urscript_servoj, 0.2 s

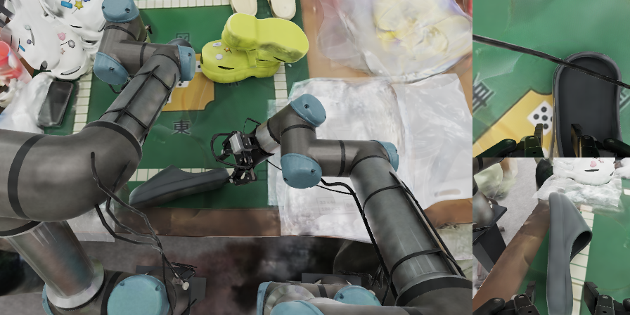R joints 91 -91 130 -113 -51 -295, 334 73 117, -22 62 -75, 94 33 1, 59. L joints 85 -65 97 -122 -90 34, 623 309 77, 0 0 -100, 63 78 0, 37. Camera 74 6 975, 33 4 -94, 5 -100 -2
servoj([1.5810, -1.5911, 2.2639, -1.9645, -0.8953, -5.1424]) # right
rq_move(82) # right
servoj([1.4819, -1.1407, 1.6857, -2.1210, -1.5738, 0.5968]) # left
rq_move(148) # left

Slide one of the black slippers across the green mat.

servoj([1.5827, -1.5872, 2.2633, -1.9665, -0.8930, -5.1406]) # right
rq_move(80) # right
servoj([1.4832, -1.1311, 1.6918, -2.1348, -1.5730, 0.5981]) # left
rq_move(149) # left
